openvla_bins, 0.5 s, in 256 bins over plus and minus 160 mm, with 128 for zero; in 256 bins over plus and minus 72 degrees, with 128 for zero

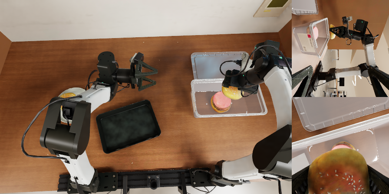R 366 -48 697, 1 15 99, 97 25 -4, 78. L 31 -77 651, 100 7 -3, 0 -38 -93, 92. Camera 789, -1 -37 -93

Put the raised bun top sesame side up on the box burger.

128 128 128 128 128 128 213 128 128 128 128 128 128 255
